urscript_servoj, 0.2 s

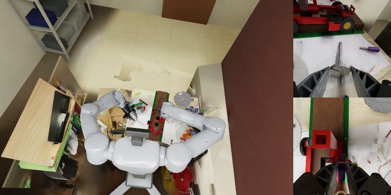R joints -11 -38 -16 -114 141 11 -65, 388 -157 99, 28 -3 -96, -10 -99 0, 11. L joints 27 -58 13 -54 -44 -17 -71, 352 76 27, -40 -65 -64, -91 39 18, 37. Camera -155 -47 1355, 48 3 -88, 10 -99 2
servoj([-0.1937, -0.6549, -0.2785, -1.9918, 2.4620, 0.2002, -1.1411]) # right
rq_move(221) # right
servoj([0.4735, -1.0162, 0.2205, -0.9410, -0.7613, -0.3017, -1.2462]) # left
rq_move(141) # left

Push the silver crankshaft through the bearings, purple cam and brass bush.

rq_move(255) # right
servoj([0.4130, -0.8958, 0.1963, -1.1215, -0.7622, -0.2676, -1.1860]) # left
rq_move(255) # left
